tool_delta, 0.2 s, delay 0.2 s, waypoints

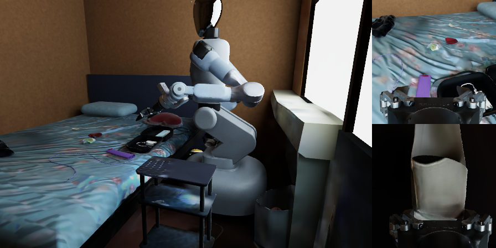R 209 681 1949, 5 97 24, 91 5 -40, 92. L -243 293 1281, -71 56 43, 54 3 84, 94. Camera 905, 0 24 97, 100 0 0

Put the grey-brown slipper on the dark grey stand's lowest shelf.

R510512399529522488460 L521533512501517540452
